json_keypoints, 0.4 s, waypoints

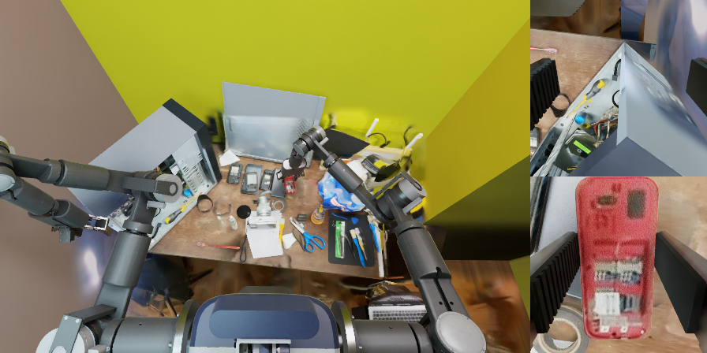R 604 -93 63, 14 4 -99, 17 -99 -2, 47. L 262 477 406, -1 -2 -100, -2 100 -2, 75. Camera 38 -2 1213, 45 1 -89, 1 -100 0
{"right": {"points": [586.1, -98.5, 181.7, 597.9, -60.4, 63.7, 609.2, -126.5, 62.5]}, "left": {"points": [262.4, 479.8, 525.8, 260.6, 524.3, 404.7, 262.4, 429.5, 407.0]}}

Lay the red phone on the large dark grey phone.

{"right": {"points": [601.7, -61.0, 165.8, 623.1, -32.8, 47.2, 614.0, -92.7, 46.8]}, "left": {"points": [262.4, 479.9, 526.0, 260.7, 524.4, 404.9, 262.4, 429.6, 407.2]}}
